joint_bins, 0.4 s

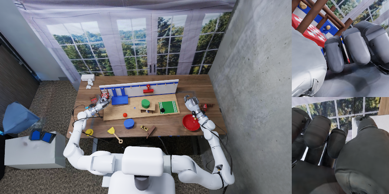R joints -82 -59 16 -110 -95 2 -24, 572 -377 279, 92 -28 -27, -39 -64 -67, 19, tips -53 -144 241, -51 -169 241, -21 -128 155, -1 -126 152, 16 -134 143. L joints 46 58 22 -70 136 30 44, 645 367 196, 97 14 20, 11 -98 13, 62, tips -79 138 218, -80 213 216, -33 154 119, -11 157 116, 4 170 108. Camera -157 -15 1381, 55 0 -83, 1 -100 0

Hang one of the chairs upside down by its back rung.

127 129 128 129 126 126 130 58 128 128 128 128 128 128 128 128 128 128 128 128 128 128 128 124 124 130 137 136 138 128 53 128 128 128 128 128 128 128 128 128 128 128 128 128 128 128
